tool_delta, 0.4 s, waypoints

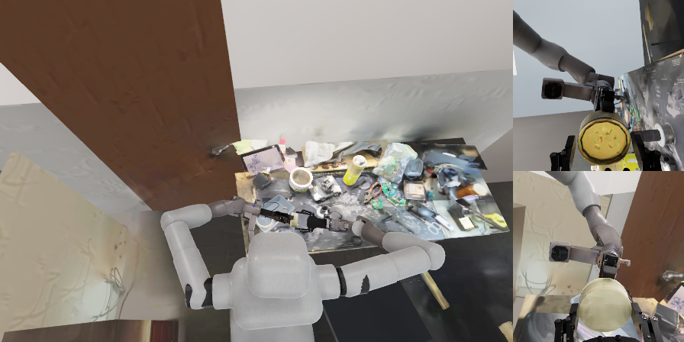R 159 1183 399, -99 0 13, 13 -26 96, 63. L 122 1183 404, 96 2 -27, 0 100 8, 70. Camera 1344, -2 87 48, 100 2 0

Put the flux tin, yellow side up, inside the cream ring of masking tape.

R500500500500500500489 L500500502500500501486
